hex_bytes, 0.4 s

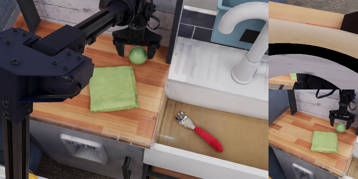R 4 561 373, -2 100 -1, 100 2 -10, 51. Camera 744, 0 90 45, 100 0 0

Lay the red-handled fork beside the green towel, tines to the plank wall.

5DA8A87447F78015D7001
